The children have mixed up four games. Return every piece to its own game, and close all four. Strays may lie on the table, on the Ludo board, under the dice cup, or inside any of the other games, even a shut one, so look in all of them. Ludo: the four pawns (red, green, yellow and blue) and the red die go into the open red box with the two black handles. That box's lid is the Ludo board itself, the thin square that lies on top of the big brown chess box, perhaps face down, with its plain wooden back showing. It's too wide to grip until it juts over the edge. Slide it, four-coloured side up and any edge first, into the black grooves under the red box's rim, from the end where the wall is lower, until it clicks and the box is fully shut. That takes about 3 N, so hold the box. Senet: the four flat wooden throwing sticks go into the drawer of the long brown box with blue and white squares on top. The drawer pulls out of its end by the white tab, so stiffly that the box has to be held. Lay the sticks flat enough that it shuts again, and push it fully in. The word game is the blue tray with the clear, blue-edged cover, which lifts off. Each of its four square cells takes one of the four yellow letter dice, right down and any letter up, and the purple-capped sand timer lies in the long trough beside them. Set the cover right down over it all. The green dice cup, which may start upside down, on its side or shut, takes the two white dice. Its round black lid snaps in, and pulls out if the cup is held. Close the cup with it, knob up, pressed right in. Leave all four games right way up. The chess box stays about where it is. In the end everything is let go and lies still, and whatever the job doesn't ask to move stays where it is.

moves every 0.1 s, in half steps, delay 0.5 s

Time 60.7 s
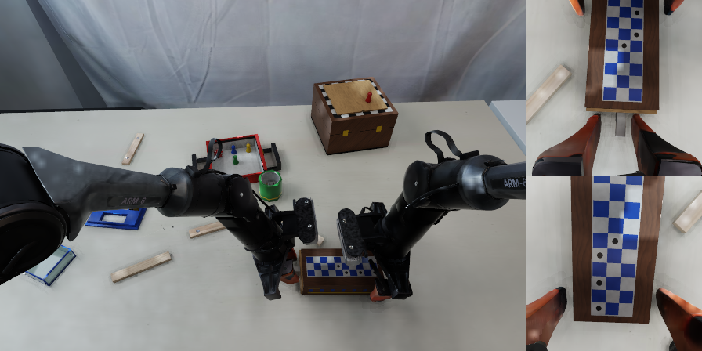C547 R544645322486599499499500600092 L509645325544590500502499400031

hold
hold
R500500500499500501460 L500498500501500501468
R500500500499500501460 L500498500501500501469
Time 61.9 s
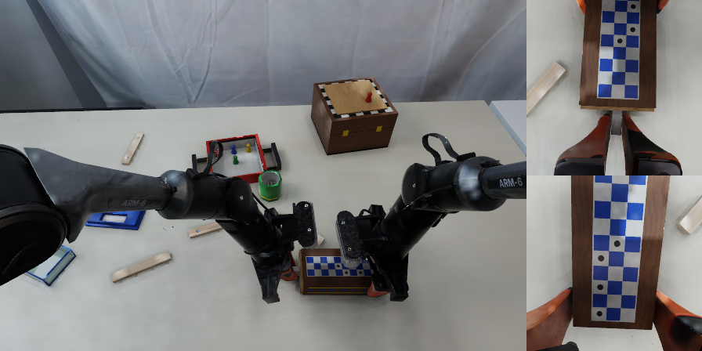C547 R544646322486599499499501600070 L508646324542591499501499400010

L473500501
L448500500
L426502501
L418502503
L415502503
L415502503
L442500503
L448500503
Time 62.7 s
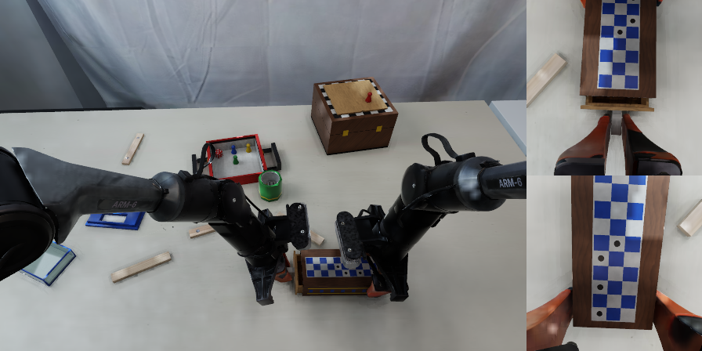C547 R544646322486599499497501600070 L504646323542591501502499400010

L449500504
L447500506
L463500505
L469500505
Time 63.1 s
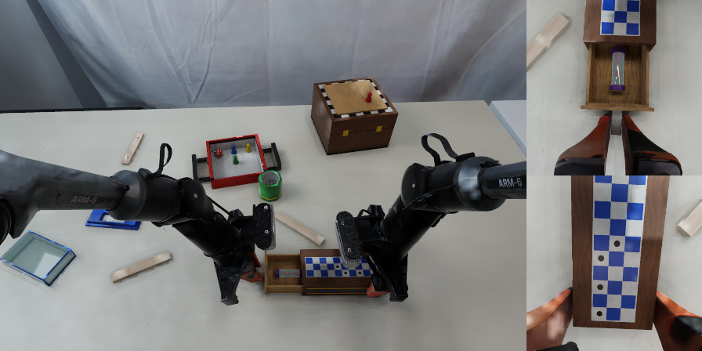C547 R543646322486599499498501600070 L492646323543590500502499400010

L469500505
L469500505
L472500505
L474498505
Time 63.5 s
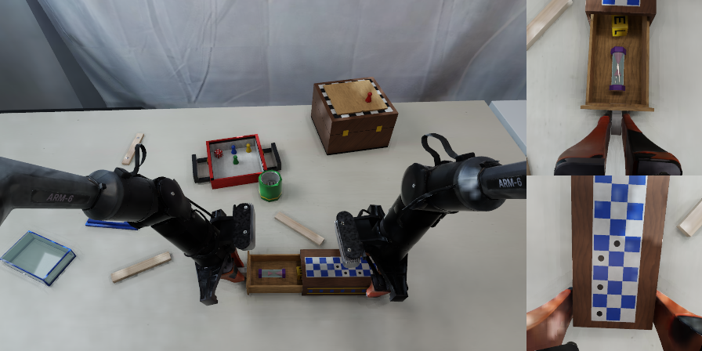C547 R543646322486599499498501600070 L484646323543590500502499400010

L476500504
L476500504500500500491
L479500504
L484500504
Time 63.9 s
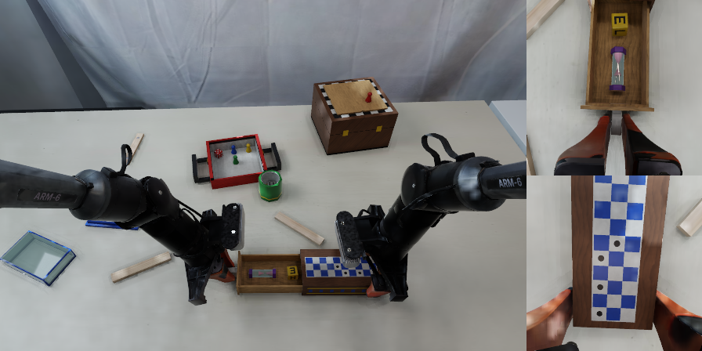C547 R543646322486599499498501600070 L480646323543590500502499400010

L487498504
L490498504
L491500503
L491500503
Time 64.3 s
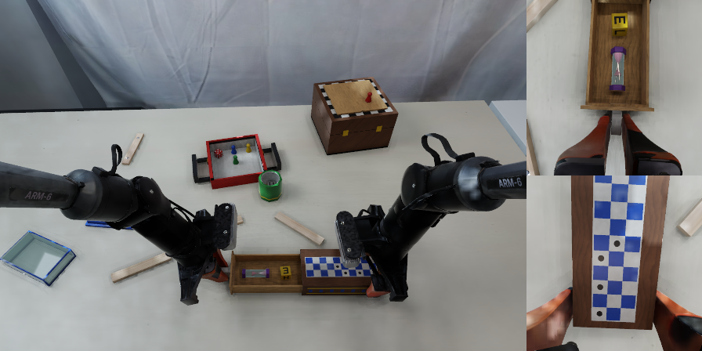C547 R543646322485599499498501600070 L478646323543590500502499400010

L491500503
L493500504
L496500501
hold
hold
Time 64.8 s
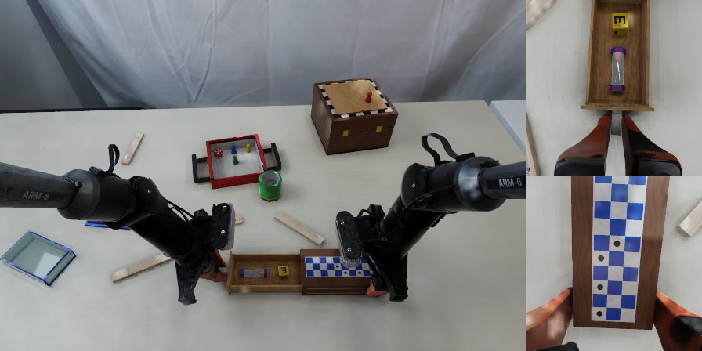C547 R543646322485599499498501600070 L477646323543590500502500400010

R500500500500502500521 L499498501500500500521
R500500500500500500521 L499500501500500500521
R500500500500500500516 L500500500500500500515
L507498496
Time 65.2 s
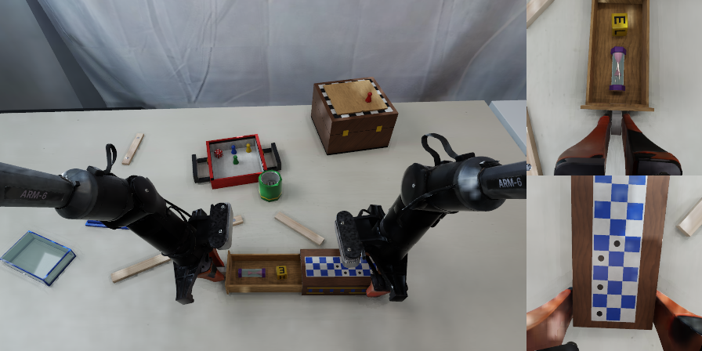C547 R543646322485599499498501600070 L476646324543590500501499400010

L507498496
L507498496
L506498497
R501472499 L511466497
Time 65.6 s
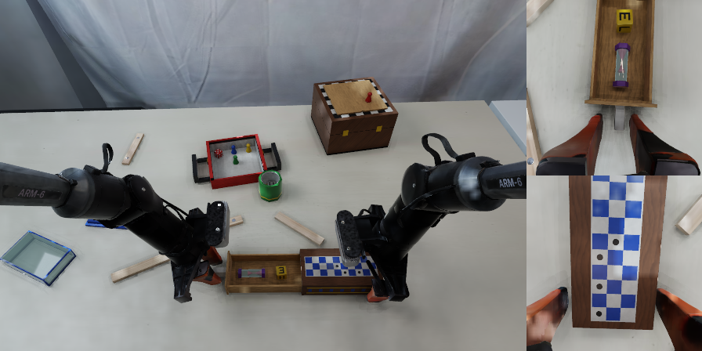C547 R543646322485599499500501600089 L475646324543590501503499400028

R504446499 L513436499
R506422500 L545420498501502499540
R506410503 L572420498500502500540
R504436502 L569442495497500500530
R503464500 L548462496497500500512
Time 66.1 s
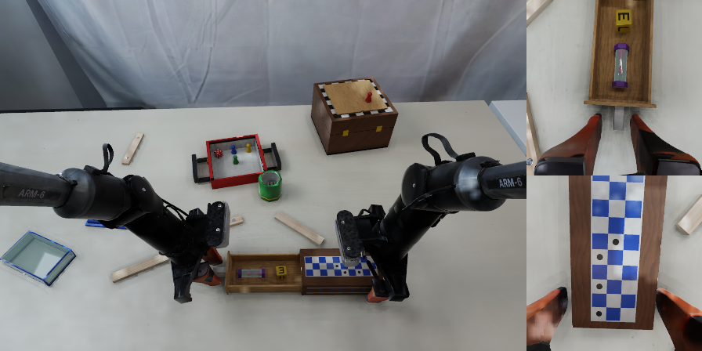C547 R544646322485599499499501600089 L475646324543591501503499400029

R501482501 L530478497
R501486504 L523484501
R500486506 L521488499
R498490504 L518490499
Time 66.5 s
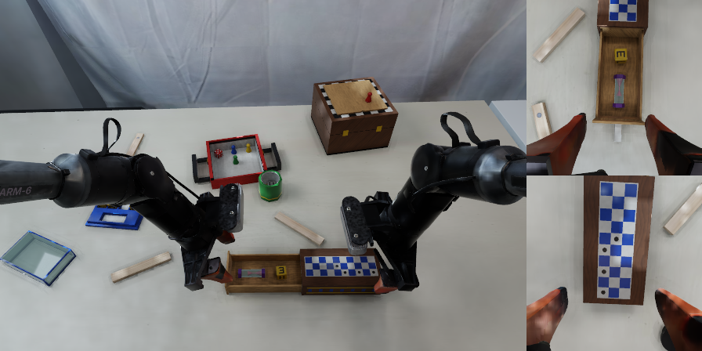C547 R544636322486599499498501600089 L483634324543590501502501400067

R499494501 L517492500
L517494500
L514496500
L510498499
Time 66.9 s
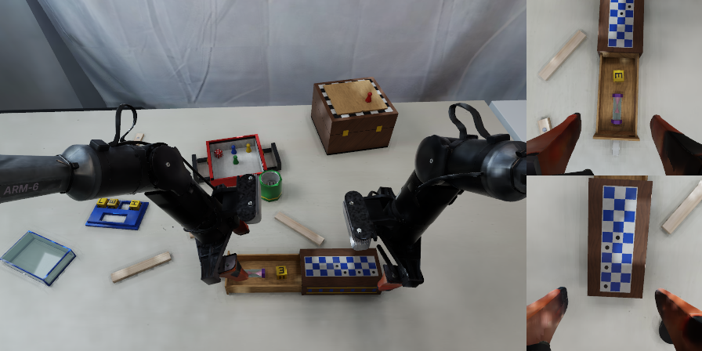C547 R545633321486599498499502600089 L488630324543590501502500400075

L506502500
L503502500
L504502502
L504502502
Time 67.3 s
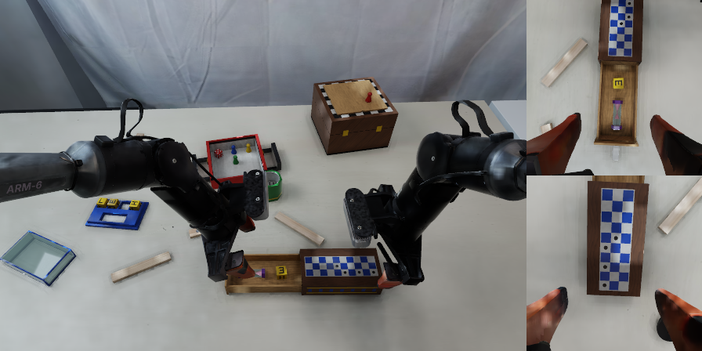C547 R545632322485599499499501600089 L491628324543590501502501400075

L503502500
hold
hold
hold
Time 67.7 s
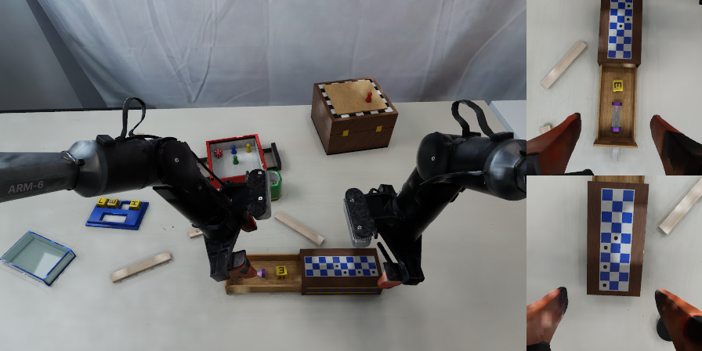C547 R545632322485599499499501600089 L491628324543590501502500400075

L497508500498500510460
L494516500497500517460
L490520498498500524464
L487520498498500524483
L489518500499498525494
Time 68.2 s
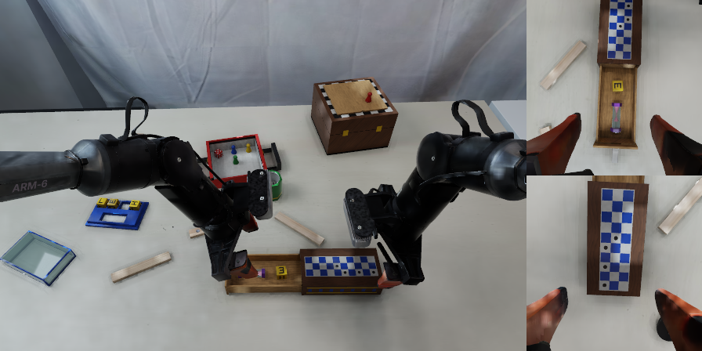C547 R545632322485599499499501600089 L492628324543590501502500400075

L489518500499498525500
L490518498502498526500
L490514498501500518500
L494506500501500510500
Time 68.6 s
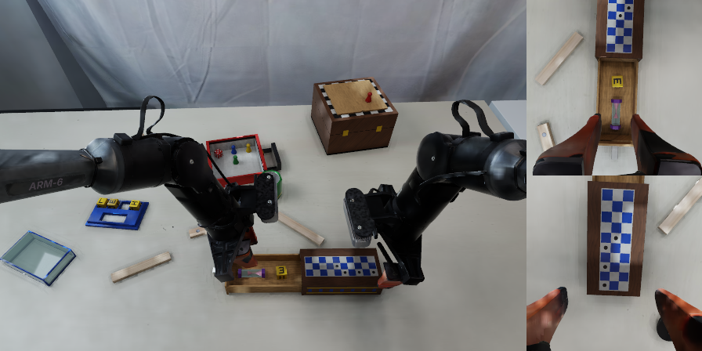C547 R545632322485599499499501600089 L491630324534594499501499400028

L496502501
hold
hold
hold
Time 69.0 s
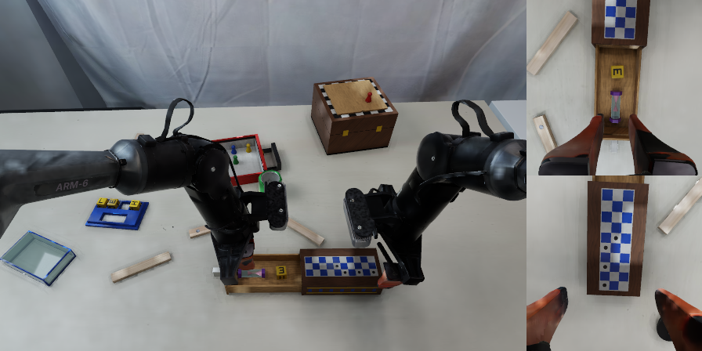C547 R545632322485599499499501600089 L490633324521598499502499400025

L503518500
L504536502
L503548500
L504548502
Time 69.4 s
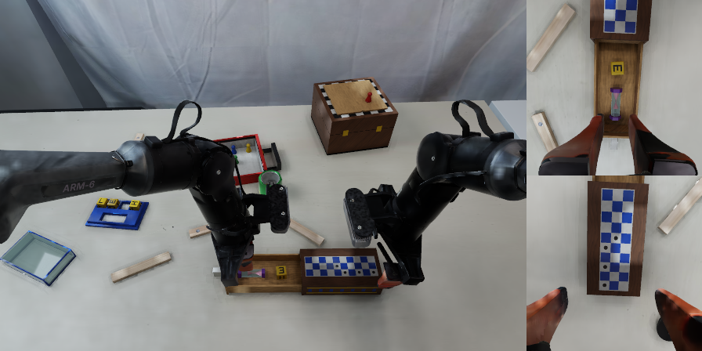C547 R545632322485599499499501600089 L489633324518598500502499400025

L506540500
L504526499
L504522499
L504520499
L503522497
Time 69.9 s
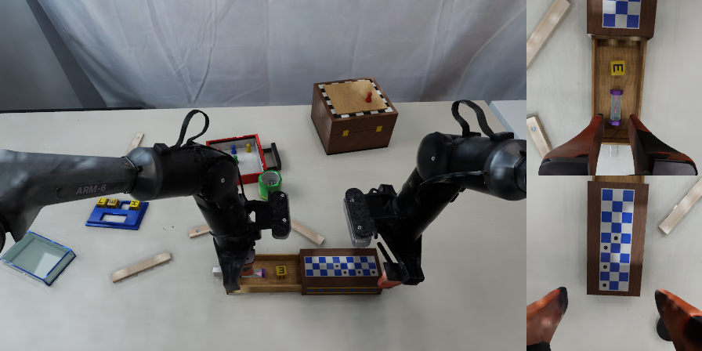C547 R545632322485599499499501600089 L489638324516599499502499400025

L503522497
L501522499
L501522499
L501516499
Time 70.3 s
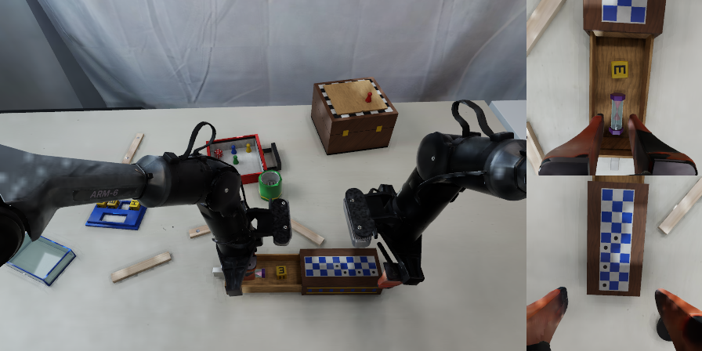C547 R545632322485599499499501600089 L490643324516599499502499400025

L500510497
L500506497
L502504496
L500504497
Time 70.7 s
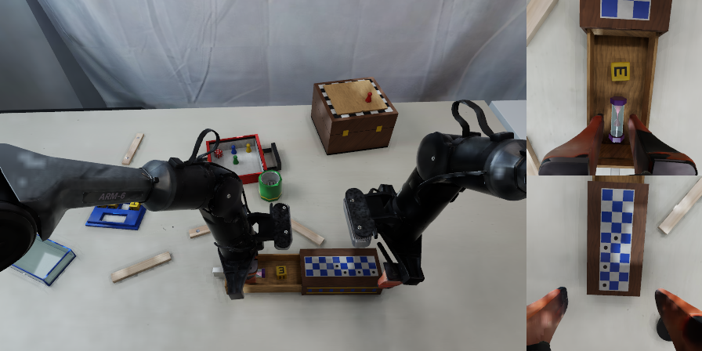C547 R545632322485599499499501600089 L490646324516599499502499400025

L500504497
hold
hold
hold
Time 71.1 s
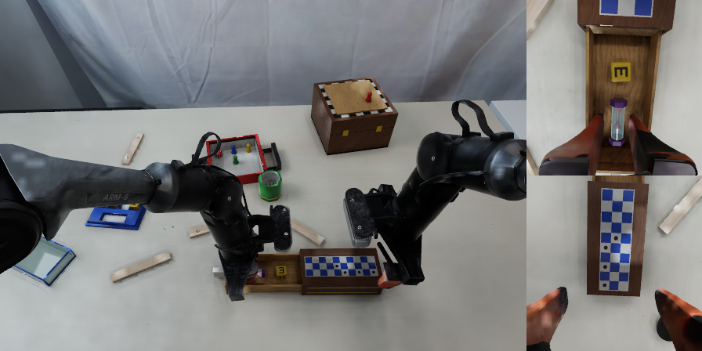C547 R545632322485599499499501600089 L490647324517599499502499400025

hold
hold
L500500500500500500475
L500500500500500500475
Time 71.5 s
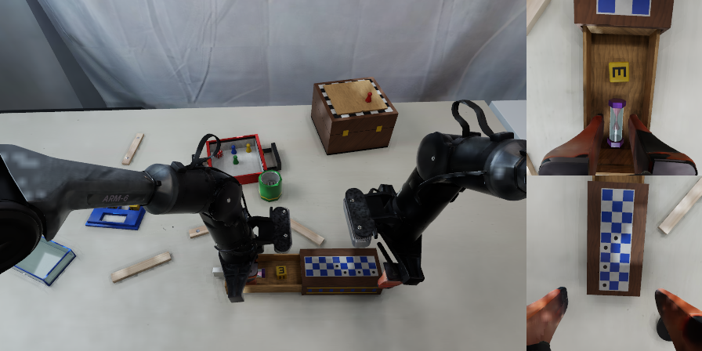C547 R545632322485599499499501600089 L490647324517599499502499400025

L500500500500500500488
L500500500500500500488
L500500500500500500488
hold
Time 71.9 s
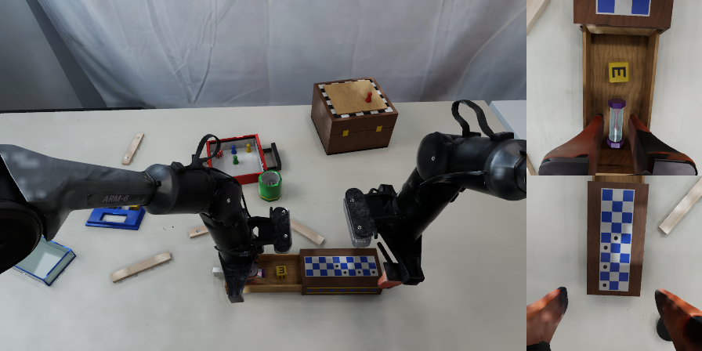C547 R545632322485599499499501600089 L490647324517599499502499400019

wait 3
R504494524500512500460 L499470501
R507486548500524500460 L496440501
R509488547500524500460 L496436501
R511492547497526500471 L470446515501502504490
R513492551497530500485 L443462527503502509490
R514490556497530500500 L428470535504502510490
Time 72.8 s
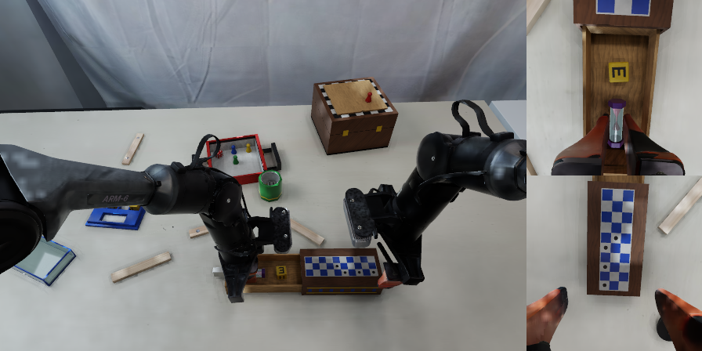C547 R545632322485599499499501600082 L490647324517598499502499400013

R514490558497532500500 L420480537504504510490
R515490560497532500500 L416490536503504511490
R515490560499532501500 L411496534501504513490
R515488563499532501500 L410496536500504511490
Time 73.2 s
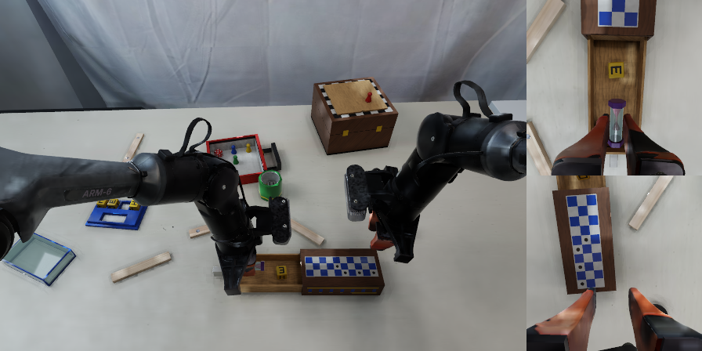C547 R545629330485599503512498599028 L489640324517599499501499400013

R517488564499532501500 L410496536501504510490
R517488564499532501500 L410496536501504510490
R517488564500532503500 L410496533501504510490
R517488567500534503500 L409496534500502511490
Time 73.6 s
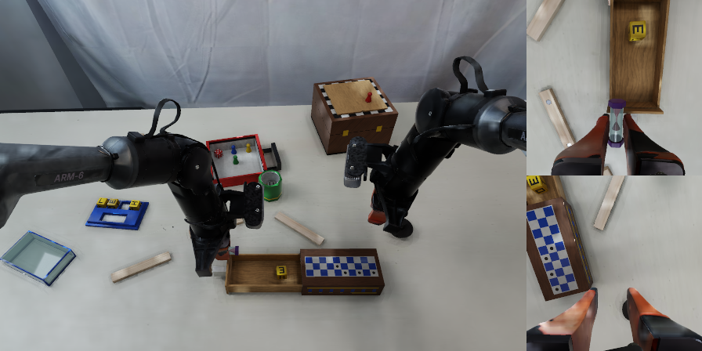C547 R546626341485599507529498596027 L477637330513599500499501400013

R517490567500532503500 L410496533498502510490
R517488567501532504500 L410496533498502510490
R517488567501532504500 L411496534498502510490
R518488568501532504500 L413496536500502508490
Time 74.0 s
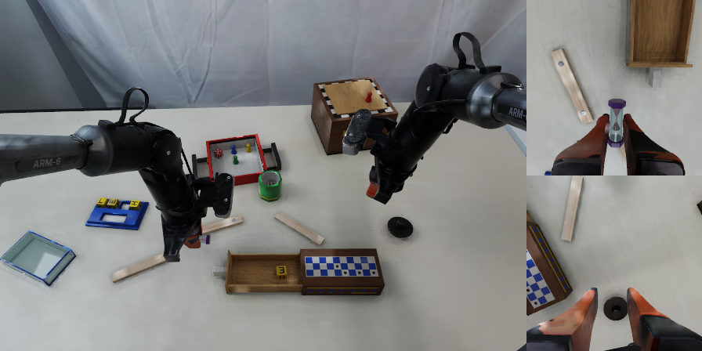C547 R548623352486598511545497589027 L463637336508600501498501400013

R518488568503532506500 L411498537500502508490
R519488570504532504500 L411498537500504508490
R518488568504532504500 L411498537498504510490
R518490571504532504500 L411498534498504510490
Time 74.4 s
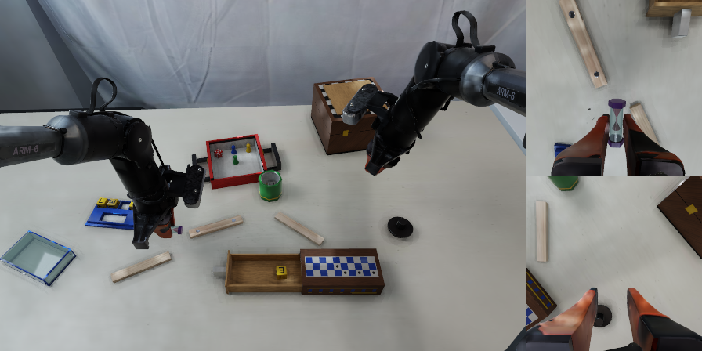C547 R549619363486598516560496580027 L450637342504600500497501400013

R518488571505532506500 L410498536498504510490
R519488570505530506500 L411498534498504510490
R521486574507532507500 L427514528498504507490
R522486578508534509500 L444528520498504507490
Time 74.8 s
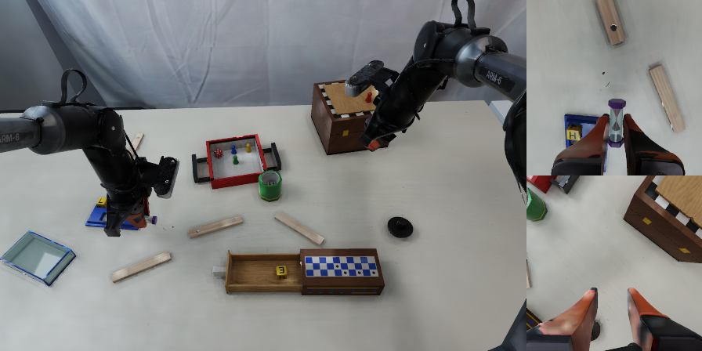C547 R551616375486597522573495568027 L436637348501600501496501400013

R519490567508530509500 L460532513
R518490566508528509500 L474520511
R518490563508526509500 L483508508
R520492559508524509500 L487502504
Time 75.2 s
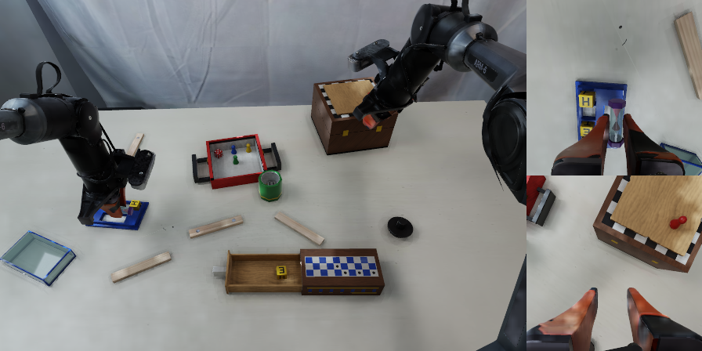C547 R552613387488595528584495554027 L423638353498600501495501400013

R517496544505520506500 L489500503
R516498537505516506500 L490500501
R513500531504514504500 L490500501
R513500529504512504500 L491500503
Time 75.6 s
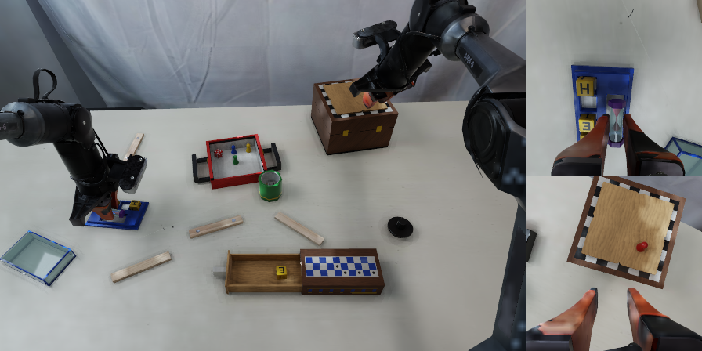C547 R553610399488593536592496540027 L418642355496600500493499400013

R514502523503510503500 L494498503
R514502520503510503500 L497498503
R514502520503508503500 L500498503
R514502520503508503500
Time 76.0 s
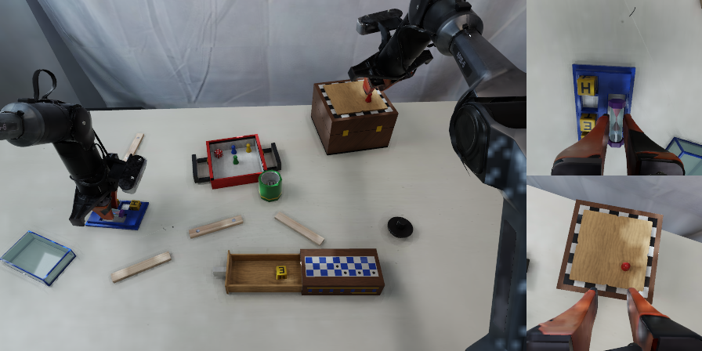C547 R554608407488590541595498530027 L418642355496600500493500400013

R512504519503508503500
R512506513501506501500
R511506509
R511506506
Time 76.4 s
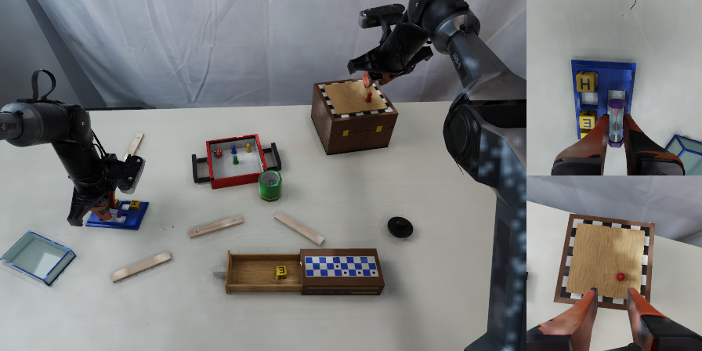C547 R555607411489589544597500525027 L417642355495600500493499400013

R510506505
R511508503
R511508503
R508508503
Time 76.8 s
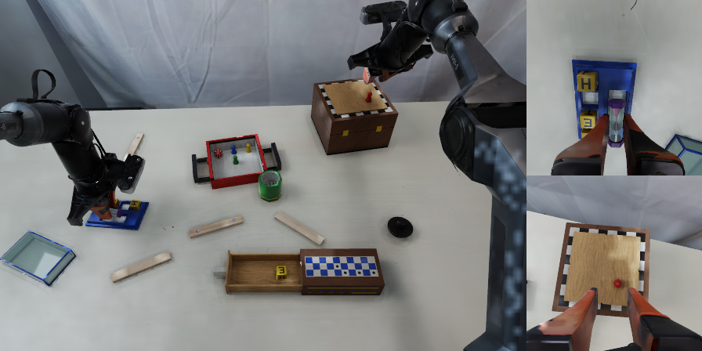C547 R555606413489588546597501523027 L417642355495600500493500400013

R504504502
hold
hold
hold
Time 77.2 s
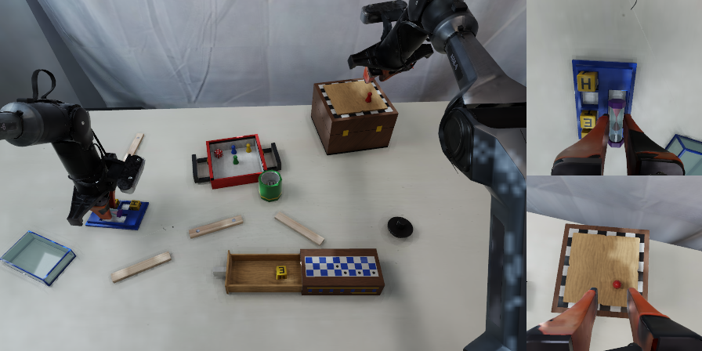C547 R556606414489588546597501522027 L417642355495600500493500400013

L499508501
L497516503501500501490
L497516503
L501516499
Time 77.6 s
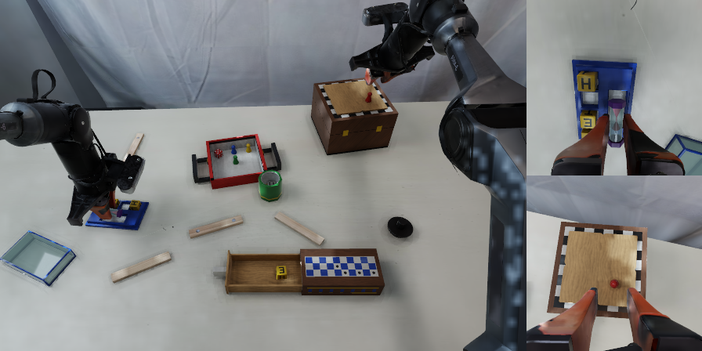C547 R557607414489589545598501522027 L417642355495600500493500400013

L504514493
L510512490
L512510489
L516510491
L517508489
L513508490
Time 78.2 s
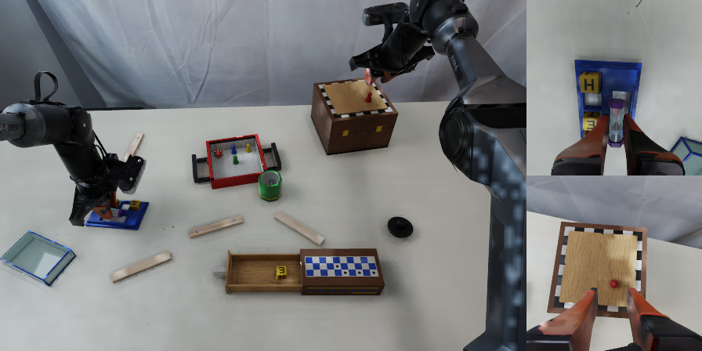C547 R557607414489589545598501522027 L417643357495600501493501400013

L509508492
L506508492
L505508490
L503508492
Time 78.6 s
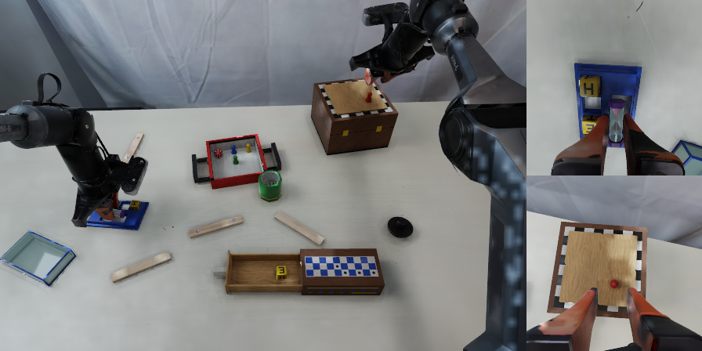C547 R557607414489589545598501522027 L418644356495600501493501400013

L505508490
L504506493
L504506493
L504504496
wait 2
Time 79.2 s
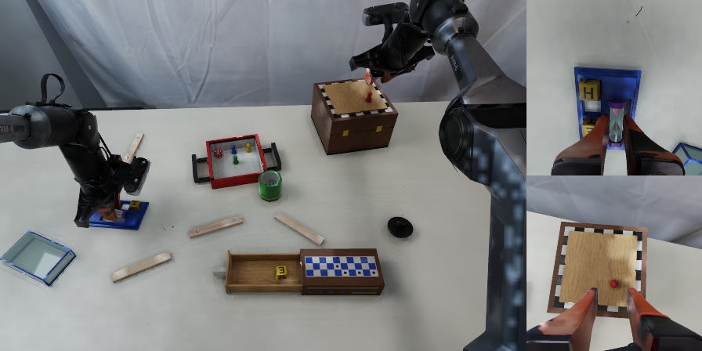C547 R557607414489589545598501522027 L419644356494600501493501400013

hold
hold
L500498500500500500514
L500500500500500500506
